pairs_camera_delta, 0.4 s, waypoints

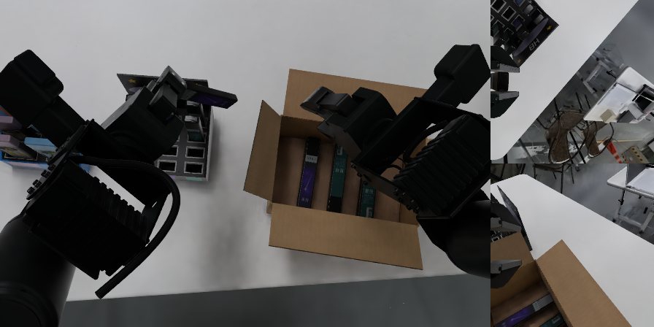R 98 -64 613, -38 -30 87, 58 65 48, 35. L -94 -88 557, 16 -60 78, 72 -47 -51, 23. Camera 803, 0 -24 -97

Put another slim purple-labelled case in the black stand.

R: position x=+53 y=+29 z=+17 rotation rx=-6.2 ry=+14.2 rz=-18.1 grip=-1 | L: position x=-18 y=+30 z=-6 rotation rx=-0.5 ry=-17.5 rz=+19.6 grip=-12
